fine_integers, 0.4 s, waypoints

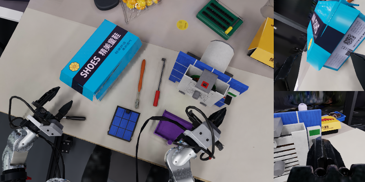R 338 -150 191, 91 -41 -1, -41 -91 1, 0. L 226 294 89, 96 -27 -11, -22 -44 -87, 68. Camera 140 12 807, 25 11 -96, 39 -92 0
33761,-15017,19053,19923,-4199,19741,0,22584,29430,8883,-15882,12519,-16695,6814

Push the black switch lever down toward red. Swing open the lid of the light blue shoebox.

33835,-14330,19271,20017,-4102,19864,0,22077,29923,8988,-15912,12358,-16500,6758
